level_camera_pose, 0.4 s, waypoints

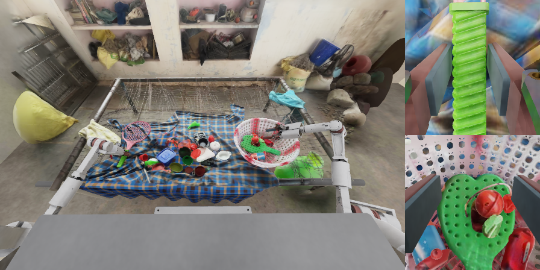R 393 675 530, -59 70 40, 49 -8 87, 56. L -524 811 460, -8 94 32, 99 10 -5, 28. Base. Camera 839, 0 79 61, 100 0 0
R598669383441570540549492587056 L369703365492594532599510495028 B500500500

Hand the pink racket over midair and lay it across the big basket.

R565657379440575526534494594057 L385678368500595530596509474000
